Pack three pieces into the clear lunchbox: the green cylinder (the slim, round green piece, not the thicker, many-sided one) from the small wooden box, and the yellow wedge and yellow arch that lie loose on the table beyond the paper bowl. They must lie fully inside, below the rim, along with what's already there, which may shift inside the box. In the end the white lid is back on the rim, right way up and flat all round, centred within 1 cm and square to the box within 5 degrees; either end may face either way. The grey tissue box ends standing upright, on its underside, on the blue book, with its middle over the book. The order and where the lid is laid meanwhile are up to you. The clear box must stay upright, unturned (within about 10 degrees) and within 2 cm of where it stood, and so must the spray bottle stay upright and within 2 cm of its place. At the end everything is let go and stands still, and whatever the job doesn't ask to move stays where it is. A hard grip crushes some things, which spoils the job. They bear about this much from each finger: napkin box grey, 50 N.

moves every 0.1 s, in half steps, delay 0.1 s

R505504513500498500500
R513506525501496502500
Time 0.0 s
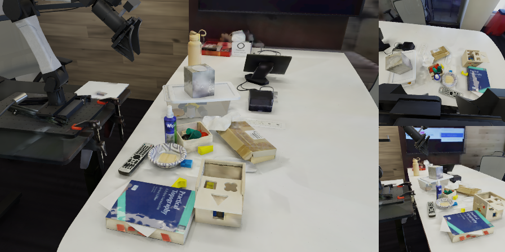C530 R453583516572569492487502401074

R522514549499490503500
R531524568500488507500
R528526555500494507500
R530530554501496509500
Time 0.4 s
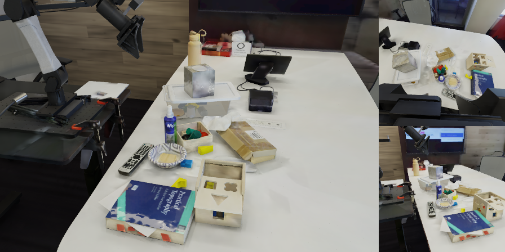C530 R457583525573569498496501400074

R532528558500496507500
R538530573500492507500
R525528550500496507500
R526528547500498507500
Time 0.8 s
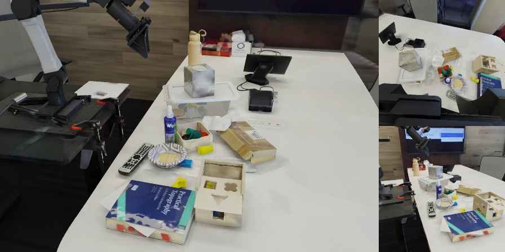C530 R462586535571571502503500400074

R530528554500496507500
R538532573500492507500
R526530552501494509500
R526530552498496508500
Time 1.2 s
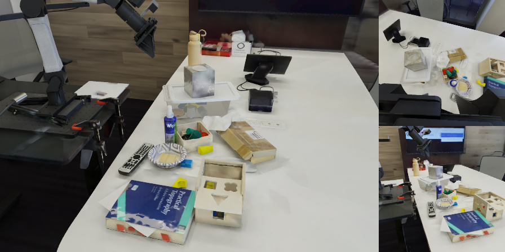C530 R466589545569572506508500400074

R530528559500494507500
R536534576498490508500
R523534554498494508500
R524534553498494508500
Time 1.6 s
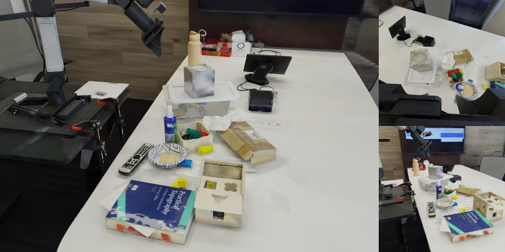C530 R471591555567573510515500401074

R529530560500494507500
R536534576498490508500
R522536557499494510500
R520540553497494511500
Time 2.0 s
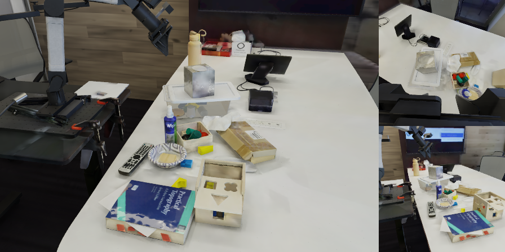C530 R477594566566574514522500402074

R523538558497494511500
R531542575497490511500
R516542558497492511500
R517546555497492511500
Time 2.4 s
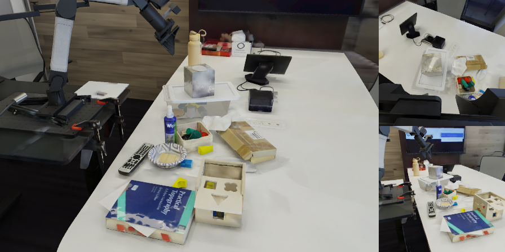C530 R482595575564575517526500403074

R520542560497492511500
R527544572497488511500
R514546559498490513500
R510546552498492513500
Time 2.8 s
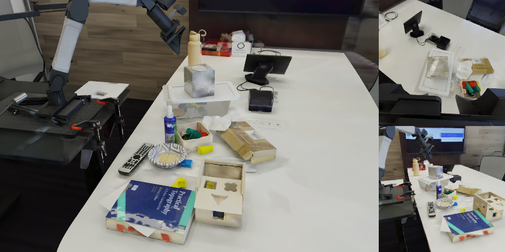C530 R486598584562576520531500405074

R509540543497492511500
R510538545499492510500
R505540544497492511500
R501542537497492511500
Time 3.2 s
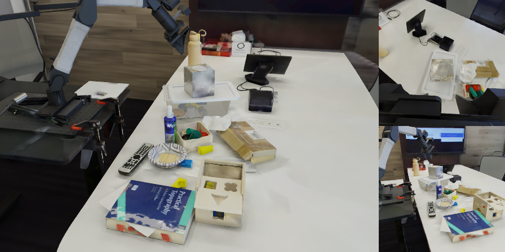C530 R490599590560577521534500406074

R499542529497494511500
R496540525497494511500
R498540524496494509500
R497540527496492509500
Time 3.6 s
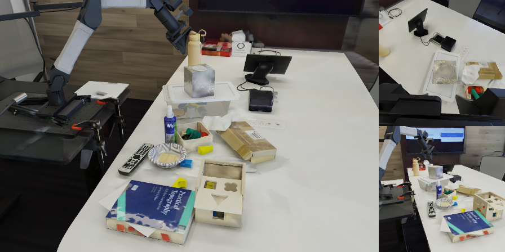C530 R491600593559577522535500406074

R495542526497492511500
R494542525497494511500
R492540518497494511500
R492540514496496509500
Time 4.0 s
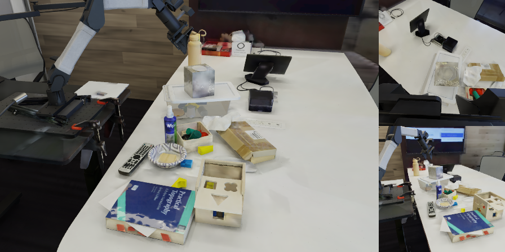C530 R492600595559578523536500407074

R491538512496496509500
R490540511496496509500
R491538512496496509500
R490540511496496509500
R492534510496496509500
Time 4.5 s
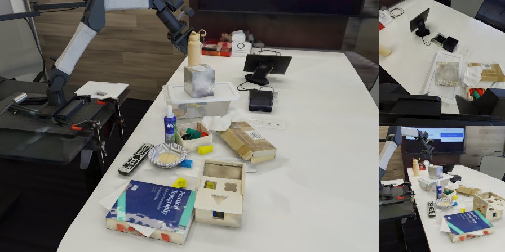C530 R492602596558578523537500407074

R491522505497498507500
R497508502
hold
R502494499
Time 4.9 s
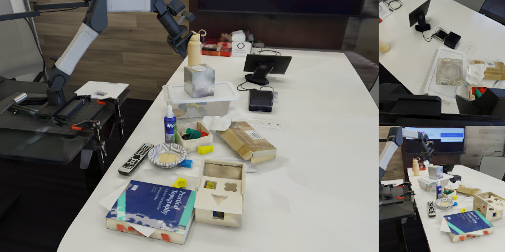C530 R491606597555581523538500408074

R502494499
R502494499
R502496499
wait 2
R513510511501500495500
R528522523504500491500
R543540537505502485490
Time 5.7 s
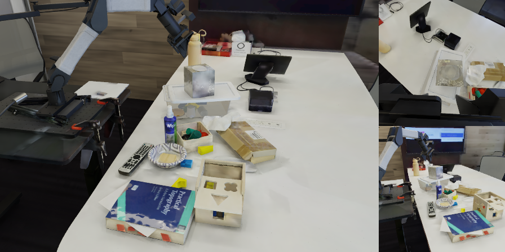C530 R493605598557579524538501408074

R546564542503502486490
R529562529500502493500
R525566522499504494496
R530562519500506493492
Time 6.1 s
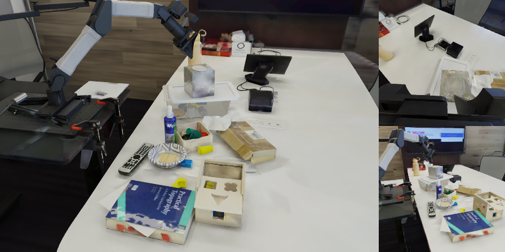C530 R500609606564571529540502408061

R522560510498506497500
R512572505495506503500
R515566505496506500500
R511548503497506499500
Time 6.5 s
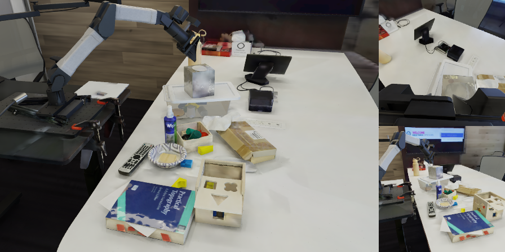C530 R505615609567568530540501408057

R508546502498506501500
R509544499498506501500
R509548499497506502500
R505544497498506504500
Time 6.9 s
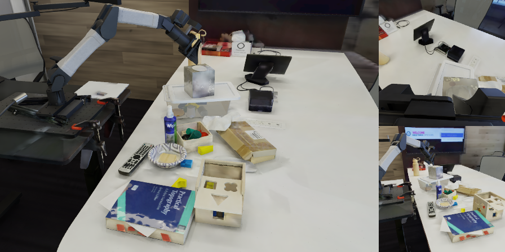C530 R507619610568567530539501408057

R505538497497506502500
R509526499
R512524500
R512526500
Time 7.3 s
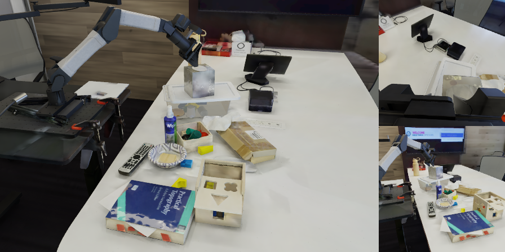C530 R507623610567568529539500408057

R510528501
R509522499
R508514498
R506508499
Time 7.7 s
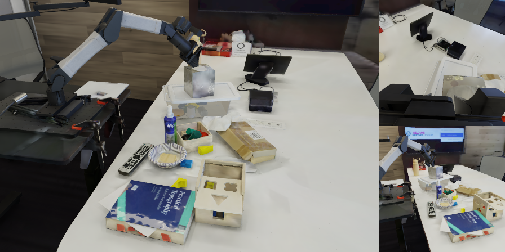C530 R507626611567569528539500408057

R506506499
R506508499
R506508499
R503508498
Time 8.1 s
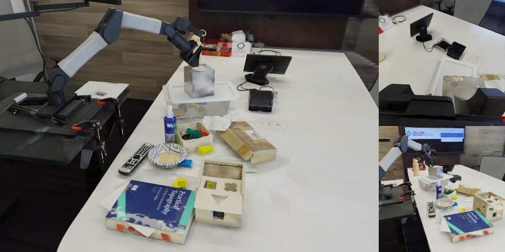C530 R508626611568568528538500408057

R502508499
R500506500
hold
hold
